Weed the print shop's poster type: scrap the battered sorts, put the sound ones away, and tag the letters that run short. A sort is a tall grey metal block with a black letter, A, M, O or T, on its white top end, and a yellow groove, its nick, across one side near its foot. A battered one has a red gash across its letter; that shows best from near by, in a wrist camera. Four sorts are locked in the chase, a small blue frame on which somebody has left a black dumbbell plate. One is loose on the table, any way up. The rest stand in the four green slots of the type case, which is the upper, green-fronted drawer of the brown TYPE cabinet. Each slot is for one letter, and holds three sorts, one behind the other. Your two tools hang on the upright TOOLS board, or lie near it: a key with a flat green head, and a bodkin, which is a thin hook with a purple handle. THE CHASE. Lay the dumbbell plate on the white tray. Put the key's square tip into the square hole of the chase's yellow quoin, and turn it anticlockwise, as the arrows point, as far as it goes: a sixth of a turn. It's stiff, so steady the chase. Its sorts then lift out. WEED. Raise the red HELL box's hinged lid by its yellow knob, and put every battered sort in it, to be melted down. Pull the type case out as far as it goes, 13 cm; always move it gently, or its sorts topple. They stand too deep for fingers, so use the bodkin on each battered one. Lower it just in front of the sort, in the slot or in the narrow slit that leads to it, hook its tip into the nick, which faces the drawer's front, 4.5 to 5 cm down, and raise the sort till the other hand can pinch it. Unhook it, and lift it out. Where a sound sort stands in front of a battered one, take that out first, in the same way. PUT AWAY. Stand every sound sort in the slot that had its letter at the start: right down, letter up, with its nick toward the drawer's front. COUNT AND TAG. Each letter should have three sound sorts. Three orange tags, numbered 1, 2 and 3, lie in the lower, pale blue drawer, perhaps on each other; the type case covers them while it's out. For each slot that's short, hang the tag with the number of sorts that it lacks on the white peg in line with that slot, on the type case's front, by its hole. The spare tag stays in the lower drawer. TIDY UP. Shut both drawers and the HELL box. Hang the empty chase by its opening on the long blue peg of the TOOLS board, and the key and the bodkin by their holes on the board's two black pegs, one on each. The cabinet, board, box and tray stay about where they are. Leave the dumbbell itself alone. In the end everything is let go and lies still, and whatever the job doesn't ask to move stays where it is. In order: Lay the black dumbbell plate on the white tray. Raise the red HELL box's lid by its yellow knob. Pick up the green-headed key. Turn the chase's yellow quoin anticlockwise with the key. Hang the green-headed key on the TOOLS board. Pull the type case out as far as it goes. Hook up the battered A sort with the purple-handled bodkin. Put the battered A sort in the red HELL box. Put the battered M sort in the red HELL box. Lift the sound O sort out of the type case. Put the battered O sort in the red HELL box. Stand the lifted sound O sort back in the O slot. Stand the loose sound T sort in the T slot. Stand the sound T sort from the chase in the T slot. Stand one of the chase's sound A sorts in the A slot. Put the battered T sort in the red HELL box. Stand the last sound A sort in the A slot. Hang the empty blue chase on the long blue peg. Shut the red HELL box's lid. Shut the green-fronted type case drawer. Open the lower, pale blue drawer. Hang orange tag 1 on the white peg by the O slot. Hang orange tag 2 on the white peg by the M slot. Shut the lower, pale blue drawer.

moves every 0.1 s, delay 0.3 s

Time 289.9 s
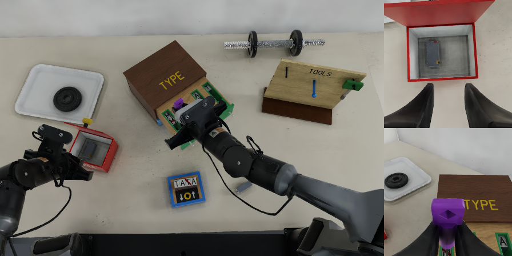C568 R497658330442542570577500564016 L433681302509590543593508464030

R500503498 L518488512522512507500
R501503499 L520487513523512504500
R501503499 L524486513524512500500
R501503499 L526485513524512497500
